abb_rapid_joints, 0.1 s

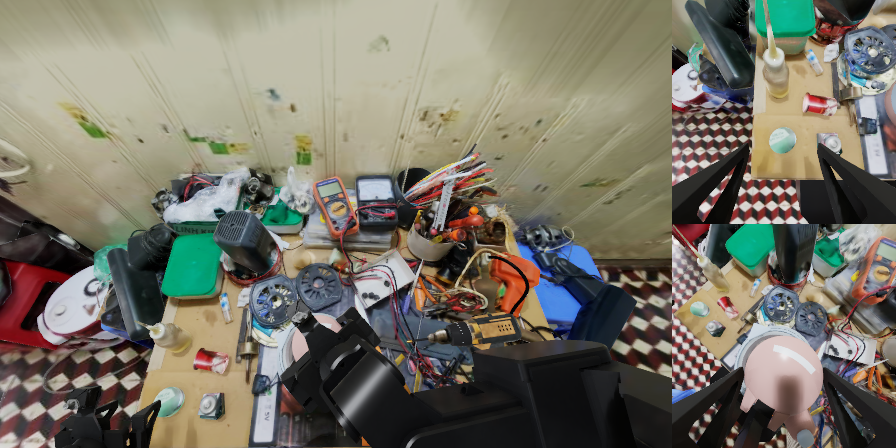R joints -15 15 94 -120 4 -52 81, 272 52 254, 38 35 -85, 68 -73 0, 91. L joints -19 -71 -73 106 84 34 34, 179 397 132, 58 0 -82, 1 -100 0, 77. Torso joints 40. Base. Camera 219 27 730, 50 0 -86, -1 -100 0
T_ROB_R: MoveAbsJ [-14.8,15.1,94.2,-120.0,4.4,-52.5,81.4], vmax, fine, tool0;
T_ROB_R: g_MoveTo 90.8;
T_ROB_L: MoveAbsJ [-18.6,-71.1,-73.0,106.0,83.9,33.7,34.2], vmax, fine, tool0;
T_ROB_L: g_MoveTo 77.1;
Set_torso [40.0];
Set_base [0.0,0.0,0.0];

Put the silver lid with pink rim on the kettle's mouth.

T_ROB_R: MoveAbsJ [-12.7,15.1,93.2,-118.6,3.5,-50.7,80.0], vmax, fine, tool0;
T_ROB_R: g_MoveTo 50.6;
T_ROB_L: g_MoveTo 78.1;
